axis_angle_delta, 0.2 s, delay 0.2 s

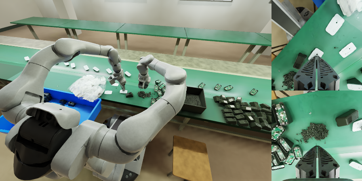R 649 -139 47, 34 -2 -94, 5 100 0, 3. L 574 51 25, 12 -9 -99, 65 76 0, 1. Camera -82 -273 751, 67 21 -71, 30 -95 1

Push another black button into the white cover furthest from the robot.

right position: -0.4 0.4 0.1; rotation: -0.24 -0.42 0.88 3.0; gripper: 0.0
left position: 0.0 0.0 -0.3; rotation: -0.83 0.49 -0.26 0.2; gripper: 0.0
